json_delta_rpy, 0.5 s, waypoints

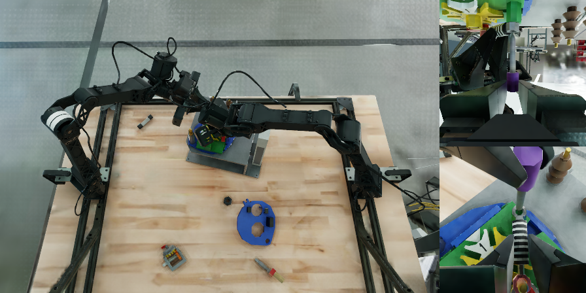R 194 40 144, 51 34 -79, 55 -83 0, 12. L 225 64 200, -27 -92 -27, 96 -28 -2, 13. Camera -310 19 1023, 43 1 -90, 0 -100 -1

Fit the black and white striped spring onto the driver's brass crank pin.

{"right": {"position": {"x": 0.4, "y": 0.4, "z": 0.0}, "grip": 0.00}, "left": {"position": {"x": 0.2, "y": -0.1, "z": -9.7}, "rotation": {"roll": -0.1, "pitch": 0.3, "yaw": -0.7}, "grip": 0.00}}
